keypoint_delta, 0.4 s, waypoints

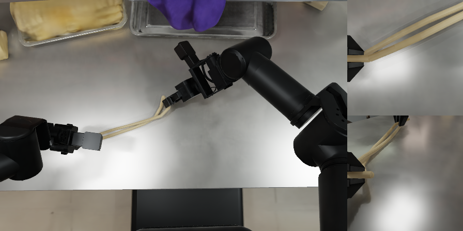R -54 872 203, -69 68 -25, 54 71 45, 10. L -353 890 78, 0 100 0, -13 0 -99, 10. Camera 917, -4 98 18, 100 4 0

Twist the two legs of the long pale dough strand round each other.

R505490509513509490501499497 L501503499501500505500500496
